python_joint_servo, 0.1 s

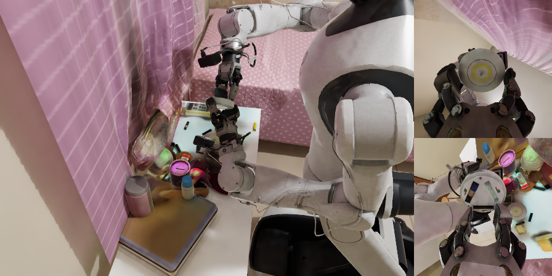R joints -31 -30 35 -113 14 -12 66, 339 -83 261, -6 76 -65, 79 -35 -49, 47. L joints 95 -100 -79 -93 -32 13 -62, 351 -52 262, 42 -80 43, 46 59 66, 95. Camera 174 754 936, 19 -68 -71, -97 -26 -1
right.servo_j([-0.547, -0.530, 0.618, -1.976, 0.244, -0.206, 1.155])
right.gripper.move(0.047)
left.servo_j([1.659, -1.750, -1.381, -1.624, -0.563, 0.225, -1.076])
left.gripper.move(0.095)

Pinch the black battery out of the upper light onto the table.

right.servo_j([-0.549, -0.538, 0.615, -1.972, 0.237, -0.204, 1.152])
right.gripper.move(0.046)
left.gripper.move(0.060)
